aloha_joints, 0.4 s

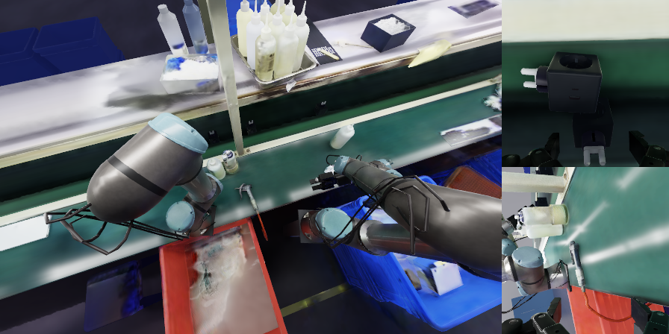R joints -107 -87 -145 -87 144 -225, 184 -274 105, -18 90 -39, -8 -41 -91, 80. L joints -31 -83 -152 -8 70 34, 388 510 88, 51 19 -84, -34 94 0, 80. Camera -67 4 873, 41 4 -91, 4 -100 -2
[-0.543, -1.456, -2.647, -0.144, 1.219, 0.594, 0.91, -1.870, -1.512, -2.532, -1.518, 2.515, -3.930, 0.91]

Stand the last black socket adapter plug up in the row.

[-0.543, -1.456, -2.647, -0.144, 1.219, 0.594, 0.92, -1.873, -1.502, -2.539, -1.521, 2.513, -3.921, 0.92]
